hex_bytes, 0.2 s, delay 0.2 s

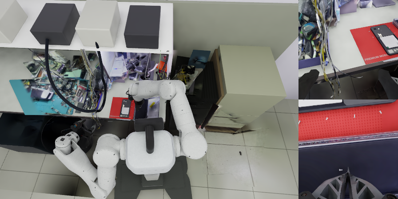R -102 1213 580, 0 100 0, 21 0 98, 4. L -439 1103 412, 26 58 77, 94 2 -33, 82. Camera 1257, -2 88 47, 100 2 0

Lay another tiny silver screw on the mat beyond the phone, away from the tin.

94F7B182A7EA8AD7D2FFF800800800800800800000
